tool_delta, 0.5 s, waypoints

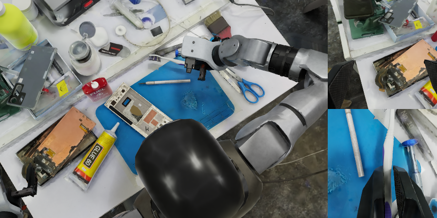R 67 968 296, -56 83 9, 17 1 99, 9. L -312 834 28, -18 59 79, 97 -2 24, 82. Camera 1007, 0 98 19, 100 0 0

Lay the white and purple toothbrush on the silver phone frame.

R528445512537501446491 L500500500500500500500
